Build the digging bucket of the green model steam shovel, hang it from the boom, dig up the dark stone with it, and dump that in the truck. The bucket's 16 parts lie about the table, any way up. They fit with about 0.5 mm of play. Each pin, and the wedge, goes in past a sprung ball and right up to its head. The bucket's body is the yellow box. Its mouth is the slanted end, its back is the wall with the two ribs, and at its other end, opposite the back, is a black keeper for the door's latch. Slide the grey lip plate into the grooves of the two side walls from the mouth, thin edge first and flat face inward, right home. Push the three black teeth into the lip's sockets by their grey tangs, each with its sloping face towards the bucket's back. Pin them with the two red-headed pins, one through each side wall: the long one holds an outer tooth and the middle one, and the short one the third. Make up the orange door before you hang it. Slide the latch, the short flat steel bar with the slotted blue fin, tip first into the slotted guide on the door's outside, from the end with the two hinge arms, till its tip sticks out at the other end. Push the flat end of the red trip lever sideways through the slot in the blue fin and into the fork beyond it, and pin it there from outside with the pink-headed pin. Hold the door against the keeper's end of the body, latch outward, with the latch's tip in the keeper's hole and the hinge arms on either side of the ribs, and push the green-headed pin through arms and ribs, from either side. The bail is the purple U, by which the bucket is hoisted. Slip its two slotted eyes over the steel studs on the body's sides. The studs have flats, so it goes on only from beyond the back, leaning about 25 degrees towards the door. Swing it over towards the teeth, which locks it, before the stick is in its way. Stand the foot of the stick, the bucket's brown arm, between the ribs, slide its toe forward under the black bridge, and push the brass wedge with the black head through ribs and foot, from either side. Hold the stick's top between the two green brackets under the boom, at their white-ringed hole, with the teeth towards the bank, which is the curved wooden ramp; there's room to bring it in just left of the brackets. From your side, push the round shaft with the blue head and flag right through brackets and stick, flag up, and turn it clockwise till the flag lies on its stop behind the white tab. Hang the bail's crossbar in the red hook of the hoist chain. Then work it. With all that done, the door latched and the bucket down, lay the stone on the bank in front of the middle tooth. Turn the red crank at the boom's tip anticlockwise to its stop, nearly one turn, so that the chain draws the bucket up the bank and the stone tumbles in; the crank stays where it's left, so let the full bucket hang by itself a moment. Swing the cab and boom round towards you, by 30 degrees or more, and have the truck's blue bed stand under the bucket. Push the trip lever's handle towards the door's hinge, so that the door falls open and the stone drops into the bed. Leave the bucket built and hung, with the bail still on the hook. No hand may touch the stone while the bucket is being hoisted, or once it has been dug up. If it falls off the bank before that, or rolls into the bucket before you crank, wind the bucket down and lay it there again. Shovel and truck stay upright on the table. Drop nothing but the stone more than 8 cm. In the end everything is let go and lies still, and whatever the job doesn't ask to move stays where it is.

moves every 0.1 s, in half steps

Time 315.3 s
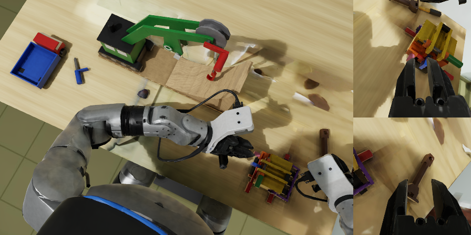C577 R588666263513572568577449539030e565602202 L544659267587545479501456410015e461635279

R516508513486534528500
R514508512486534528500
R515506511484534528500
R515504511483534527500
R519506509483534527500
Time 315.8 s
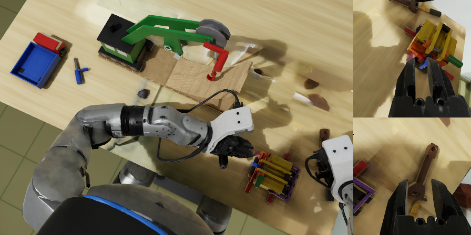C577 R590669264512583554592471525030e566603206 L544659267587545479501456410015e461635279

R516506508483534527500
R516506508485534526500
R511502506490524517500
R510502504492522516500
R512500508491524519500
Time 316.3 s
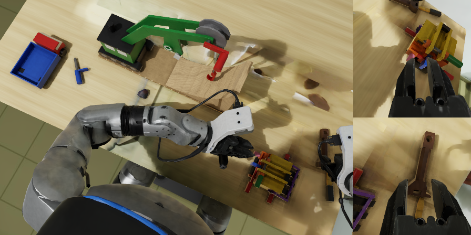C577 R592671264508590542599487508030e567606213 L544659267587545479501456410015e461635279

R509500511492520516500
R511502506490522517500
R513504505489526520500
R510500509491520515500
R512498502494512507500
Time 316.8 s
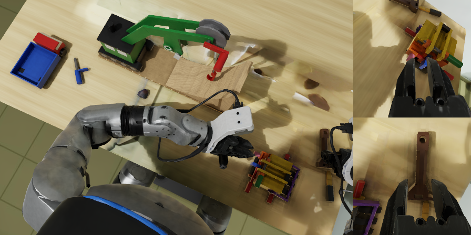C577 R593672265502594534600501493030e566608222 L544659267587545479501456410015e461635279

R506494500
R501492508
R500490511
R503490512
R501490513
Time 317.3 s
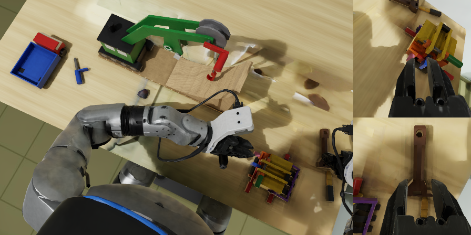C577 R593673264502595532600501491030e566608222 L544659267587545479501456410015e461635279

R503490512
R501490513
R501492513
R501492513
R501490513
R501490513
R501492513
R501492513
R501490513
R501490513
R501490513
R501490513
R501490513
R503490512
R503490512
R503490512
R501490513
R501490513
R501490513
R502498521
R503506529507500495500
R504506524505500496500
R504508516
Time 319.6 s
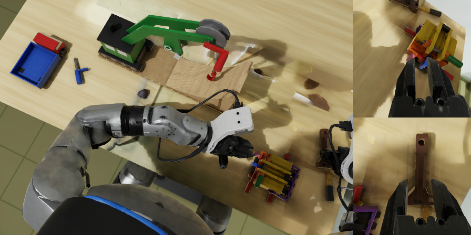C577 R593674267502594533600501491030e565609224 L544659267587545479501456410015e461635279

R504510509
R503512512
R501512508
R500512506
R501512508
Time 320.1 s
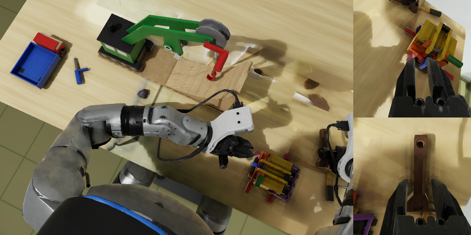C577 R593677268503594534600500491030e564612226 L544659267587545479501456410015e461635279

R500512506
R502504504
R502498506
R500496506
R500498504
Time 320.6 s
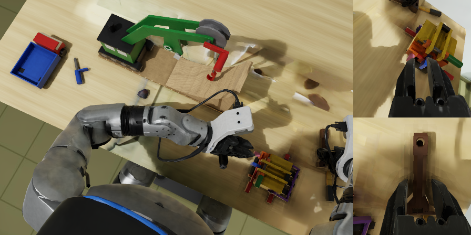C577 R594679267503594534600500491030e563613227 L544659267587545479501456410015e461635279

R499496507
R499496507
R500496504
R500496506
R500496506
R502498504
R500496506
R499496507
R499496507
R499496507
R502496504
R500496506
R500496506
R502496506
R500496506
R499496507
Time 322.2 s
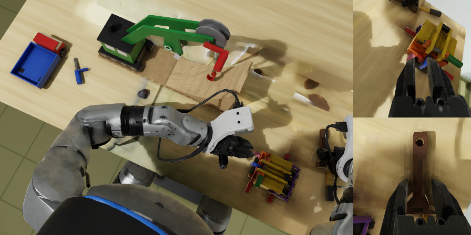C577 R594679267503594534600500491030e563613227 L544659267587545479501456410015e461635279

R499496507
R499496507
R500496506
R500496506
R500496506
R499496507502498499476
R499496507502498499476
R499496507502498499487
R500496506502500499493
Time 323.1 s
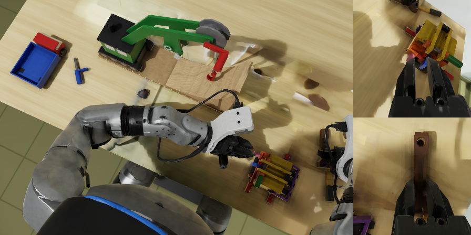C577 R594679267503594534600500491014e563613227 L544659267587545479501456410015e461635279

R500496506502500499493
R500496506502500499493
R500498504
R500498504
R500496504
R502496504
R502498504
hold
